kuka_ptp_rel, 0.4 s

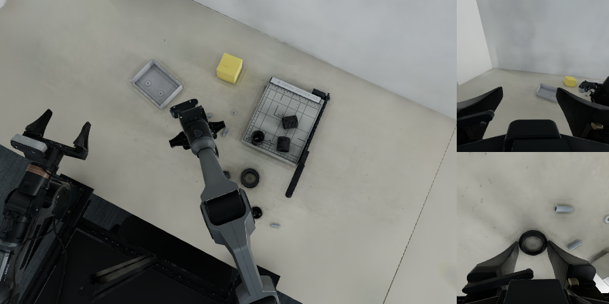R joints 46 132 -101 1 62 -1, 318 32 17, 0 0 -100, 72 -69 0, 52. L joints 6 -1 1 3 13 -5, 183 320 206, 98 12 -15, 13 -99 2, 99. Camera 130 -156 1101, 17 8 -98, 43 -90 0

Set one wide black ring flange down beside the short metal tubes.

R: PTP_REL {A1 -0.04, A2 -0.07, A3 0.26, A4 0.00, A5 -0.19, A6 -0.03}
R: GRIP(53.2)
